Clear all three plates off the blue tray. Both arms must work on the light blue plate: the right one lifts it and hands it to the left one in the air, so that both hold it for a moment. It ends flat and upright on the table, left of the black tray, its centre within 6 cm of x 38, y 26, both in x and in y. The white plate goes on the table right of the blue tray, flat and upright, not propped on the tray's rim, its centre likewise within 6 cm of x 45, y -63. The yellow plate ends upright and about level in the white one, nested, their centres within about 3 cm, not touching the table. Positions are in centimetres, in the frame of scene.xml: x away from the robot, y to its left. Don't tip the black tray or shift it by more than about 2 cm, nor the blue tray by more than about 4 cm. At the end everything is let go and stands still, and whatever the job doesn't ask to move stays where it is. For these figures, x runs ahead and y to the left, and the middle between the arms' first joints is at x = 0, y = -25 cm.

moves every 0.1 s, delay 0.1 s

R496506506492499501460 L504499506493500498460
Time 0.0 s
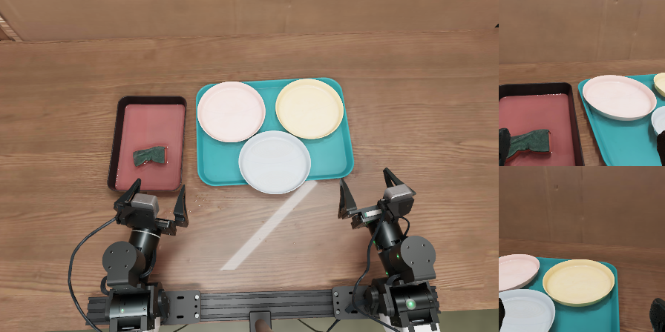C571 R559679307475504597597502524094 L454684302517510598599499483094

R492513512484499502460 L508499511485501496460
R490513515480499503462 L511493516481501494463
R490499517483500505480 L510483518484499494481
R491493519484501505491 L510482519484499493491
R490494520483501505500 L509485519483498493500
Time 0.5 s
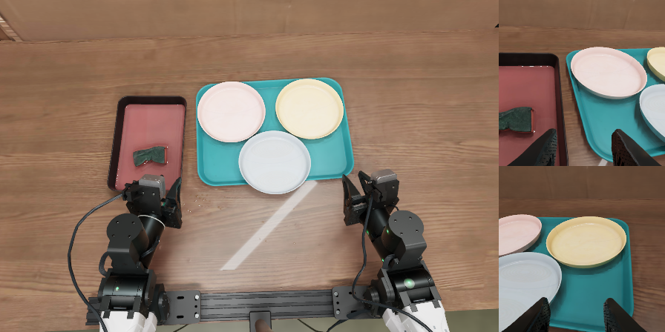C571 R555690310473532591596510525036 L459686306521534591598489481036

R489496520483500505500 L509485519483499493500
R488498521483500506500 L511484520483499492500
R487499521482499506500 L513483520484500492500
R485499521482499506500 L514483521484500492500
R484499521482498507500 L516483521484501491500
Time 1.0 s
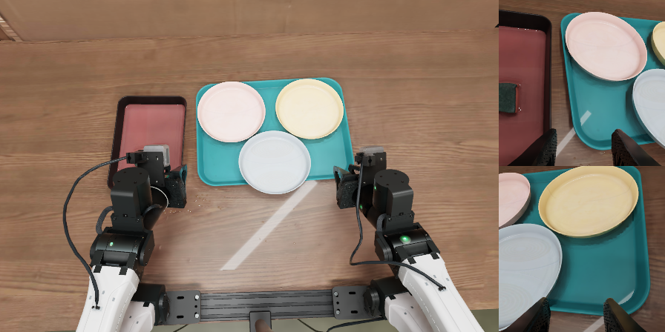C571 R552698316473561575596520519036 L462686313523561576597477489036

R483497523483498507500 L518484521484501491500
R483499523482498507500 L519482521484502490500
R483500524482498507500 L519483521484502490500
R483499524484499507500 L519484520485502490500
R485498522487499507500 L518486519488502491500
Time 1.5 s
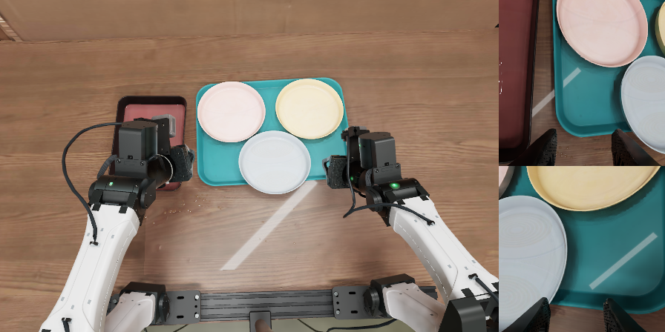C571 R547704322469581550595529512036 L466684319528579554594467499036

R488496520490499506500 L516487516491502492500
R491493515495500505500 L513488512495502493500
R492492515496500505500 L510489508499502495500
R493493514496500504500 L508490505501501496500
R493494515495500504500 L506491504502501497500
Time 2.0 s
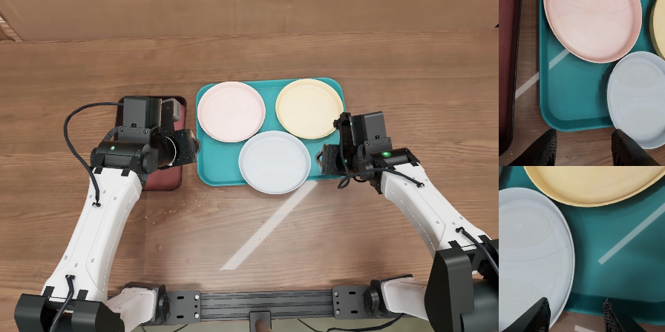C571 R544706325466587536594534508036 L469683323533584543592462503036

R493495515495500504500 L506491504502501497500
R493495515495500504500 L506491504502502497500
R493495515496500504500 L505492504502501498500
R495493513498500503500 L504496502
R496491511500501503500 L502499501
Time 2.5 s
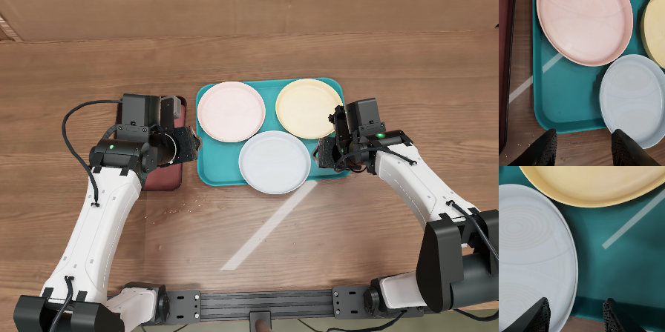C571 R542708327465590526593536505036 L470681324535582544591460502036

R497490510502501503500
R498491509502501503500
R498491509502501502500
R498491509502501502500
R498493507
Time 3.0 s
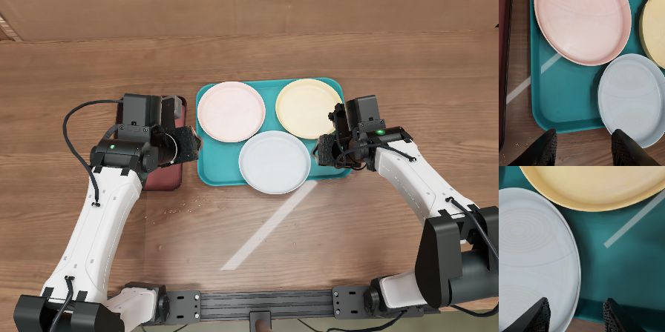C571 R542707329464589526593537504036 L470681324536582544591459502036

R499497504
hold
hold
hold
hold
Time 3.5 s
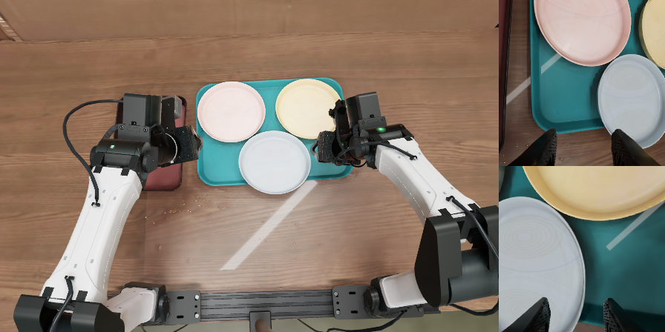C571 R542706330463589527593538504036 L470681324536582544591459502036

R497511501498500500500
R495521500496500499500
R495522500496499499500
R494520498497500499500
R493517497498499499500
R492518495497499499500
